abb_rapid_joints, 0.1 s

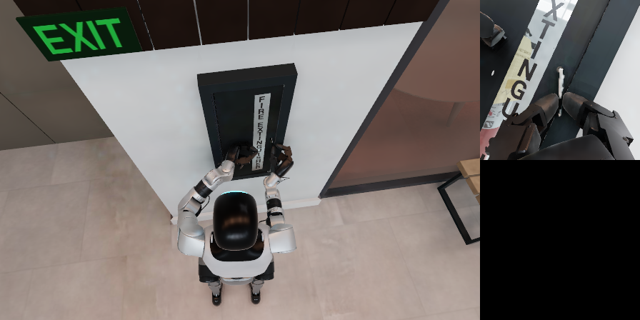R joints -28 -2 -4 35 -7 -27 -51, 409 -160 957, 85 42 32, 26 -86 43, 4, tips -10 83 129, -9 93 125, -48 46 59. L joints -51 18 -35 0 -53 41 38, 358 -78 991, 6 -99 -11, 100 6 -1, 0, tips -1 80 121, 0 85 127, 45 45 60. Camera -199 -20 1946, 48 1 -87, -2 -100 -2
T_ROB_R: MoveAbsJ [-28.0,-2.3,-4.0,34.6,-6.8,-26.6,-50.7], vmax, fine, tool0;
T_ROB_R: g_MoveTo 3.6;
T_ROB_R: Set_thumb [-10.0,82.5,129.0];
T_ROB_R: Set_index [-9.0,93.3,124.6];
T_ROB_R: Set_middle [-48.1,46.0,58.6];
T_ROB_L: MoveAbsJ [-51.2,18.2,-34.7,-0.1,-53.0,40.6,38.3], vmax, fine, tool0;
T_ROB_L: g_MoveTo 0.0;
T_ROB_L: Set_thumb [-0.8,79.5,121.5];
T_ROB_L: Set_index [0.4,85.4,127.5];
T_ROB_L: Set_middle [45.4,45.4,60.1];

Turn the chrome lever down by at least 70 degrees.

T_ROB_R: MoveAbsJ [-27.2,1.1,-4.3,31.2,-3.9,-23.7,-50.1], vmax, fine, tool0;
T_ROB_R: g_MoveTo 0.0;
T_ROB_R: Set_thumb [-10.0,82.5,129.1];
T_ROB_R: Set_index [-9.1,93.4,124.7];
T_ROB_L: MoveAbsJ [-51.2,18.2,-34.5,0.4,-52.7,40.4,39.0], vmax, fine, tool0;
T_ROB_L: Set_thumb [-0.9,80.2,121.2];
T_ROB_L: Set_index [0.6,86.3,127.9];
